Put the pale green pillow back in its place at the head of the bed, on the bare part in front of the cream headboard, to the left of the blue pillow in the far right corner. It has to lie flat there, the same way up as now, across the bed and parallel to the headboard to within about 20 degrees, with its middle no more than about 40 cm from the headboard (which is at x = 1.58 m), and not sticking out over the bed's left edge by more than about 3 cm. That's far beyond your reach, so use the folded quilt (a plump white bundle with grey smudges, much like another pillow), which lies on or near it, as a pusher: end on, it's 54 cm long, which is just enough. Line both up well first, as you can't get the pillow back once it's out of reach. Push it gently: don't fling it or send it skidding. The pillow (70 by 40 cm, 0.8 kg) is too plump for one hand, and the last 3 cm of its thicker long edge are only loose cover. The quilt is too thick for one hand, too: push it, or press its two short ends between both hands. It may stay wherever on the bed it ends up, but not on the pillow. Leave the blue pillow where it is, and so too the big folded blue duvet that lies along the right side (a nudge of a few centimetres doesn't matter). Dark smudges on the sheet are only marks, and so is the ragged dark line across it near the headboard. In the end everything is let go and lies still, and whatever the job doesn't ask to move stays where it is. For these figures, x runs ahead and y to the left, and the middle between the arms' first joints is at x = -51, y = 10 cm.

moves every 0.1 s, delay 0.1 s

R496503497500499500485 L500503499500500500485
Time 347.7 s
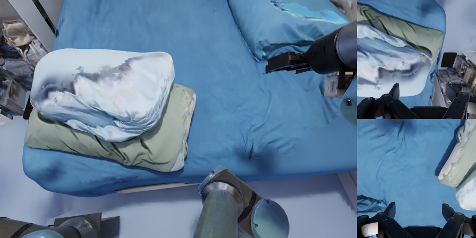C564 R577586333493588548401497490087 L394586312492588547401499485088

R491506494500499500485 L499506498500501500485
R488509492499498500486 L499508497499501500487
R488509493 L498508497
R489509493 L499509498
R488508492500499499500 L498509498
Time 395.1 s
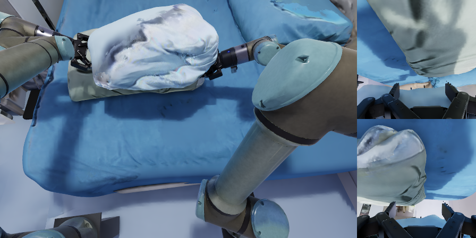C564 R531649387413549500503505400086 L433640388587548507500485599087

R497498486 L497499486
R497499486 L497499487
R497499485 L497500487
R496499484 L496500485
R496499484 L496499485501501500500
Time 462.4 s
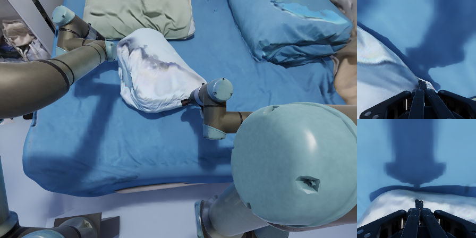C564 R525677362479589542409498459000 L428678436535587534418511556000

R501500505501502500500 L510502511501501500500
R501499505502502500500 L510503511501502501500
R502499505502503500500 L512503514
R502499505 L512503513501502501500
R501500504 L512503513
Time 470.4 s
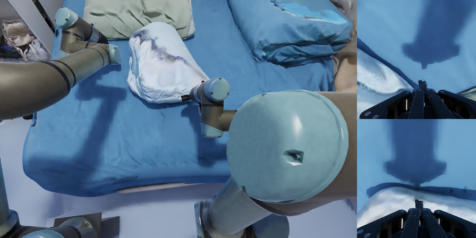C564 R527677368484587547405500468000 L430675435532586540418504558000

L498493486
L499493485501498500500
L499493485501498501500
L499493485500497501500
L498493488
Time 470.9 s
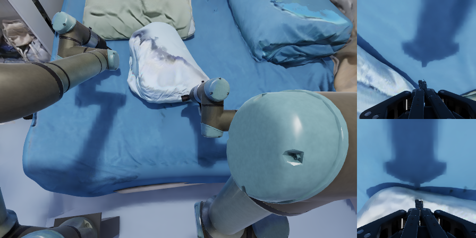C564 R527677368484587547405500468000 L430674427531586541417503555000

L499493488
L500494487501499500500
L501494485
L501493485501498500500
L501493486
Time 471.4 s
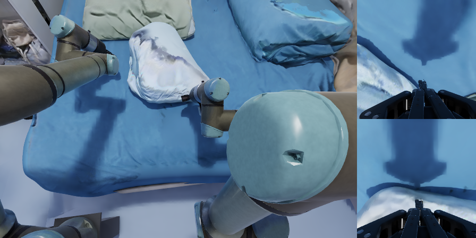C564 R527677368484587547405500468000 L431672420530586541416504554000

L501493486501498500500
L501494486501498501500
L501494487
L502494487500498500500
L502494487
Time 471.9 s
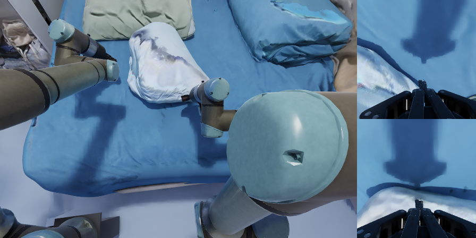C564 R527677368484587547405500468000 L432671414528586542414503552000

L503494486500498500500
L503495486
L503495486501498501500
L503495486
L503494486501498500500
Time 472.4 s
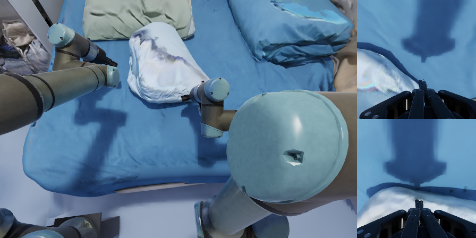C564 R527677368484587547405500468000 L434670407527586543413503550000

L502494488
L503495488500498500500
L504496487
L505496486501498500500
L504495486
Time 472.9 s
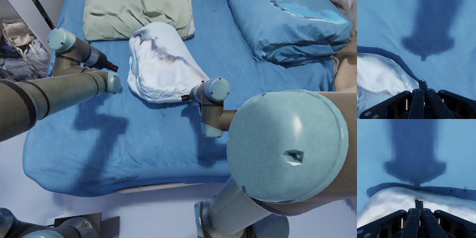C564 R527677368484587547405500468000 L436669400526586543412503548000

L504495486501498500500
L504495486
L505496486500498501500
L504496488
L504496488
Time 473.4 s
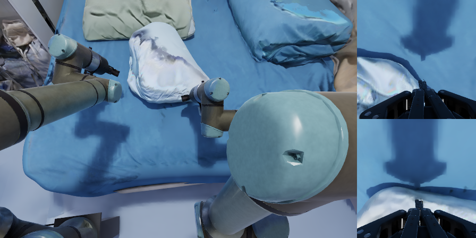C564 R527677368484587547405500468000 L438668393525586543411503546000

L504496488501498500500
L506496487
L506496487
L506496487500499500500
L506497487500498500500
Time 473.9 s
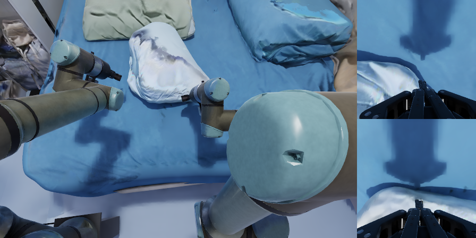C564 R527677368484587547405500468000 L441668387524587544410502544000

L506497487
L505497488
L505497488501498500500
L506497488
L507497487
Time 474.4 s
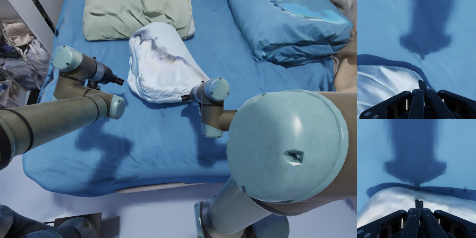C564 R527677368484587547405500468000 L444667380523587544409503542000

L507497488501499501500
L507498488
L507498488500498500500
L507497487
L506497489500498500500
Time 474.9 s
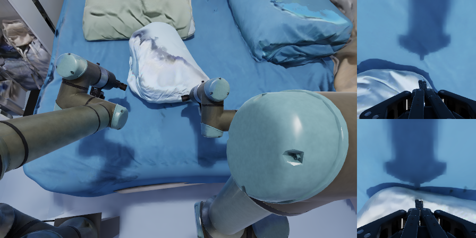C564 R527677368484587547405500468000 L448667374522587545409502540000

L507498489
L508498489501498501500
L509498488
L508498488501498500500
L508499488
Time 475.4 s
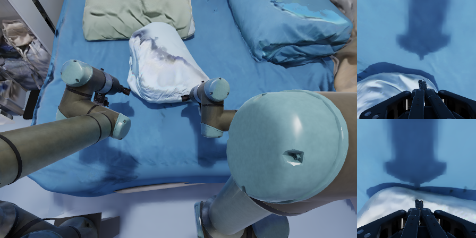C564 R527677368484587547405500468000 L452667368520587545408501539000

L508499488501498500500
L509499489
L508498490500498500500
L508498490
L509499490500498500500
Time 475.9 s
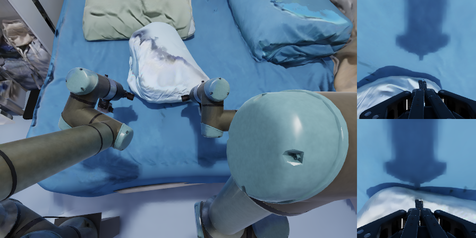C564 R527677368484587547405500468000 L456668362519587545407501537000

L510500490
L511500490501498500500
L510499490501498500500
L511499490
L510499490500498500500
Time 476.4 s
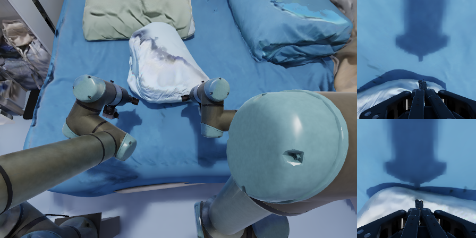C564 R527677368484587547405500468000 L461669357518587546406501534000

L509500491
L510500492500498500500
L512501494501498500500
L514500494501497500500
L513501494
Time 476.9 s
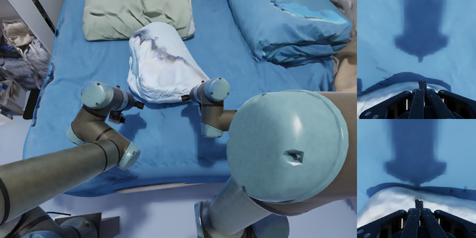C564 R527677368484587547405500468000 L466669352516587546405501532000

L513502493500498501500
L513501493
L513501494500498500500
L511500495
L511501498500497500500
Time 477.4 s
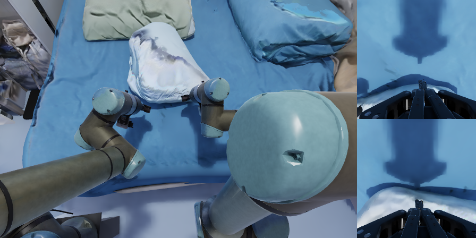C564 R527677368484587547405500468000 L472671349515587546404501529000

L510502500
L510502502
L509501502
L509500503501498500500
L508500503
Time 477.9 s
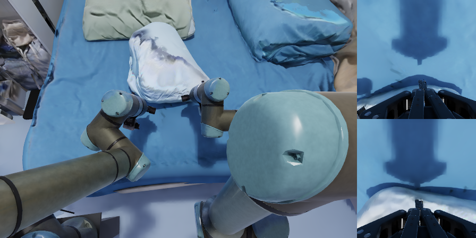C564 R527677368484587547405500468000 L477672348513588546404500527000

L507500502
L506500502
L506500502
L505500502
L504499502500499500500
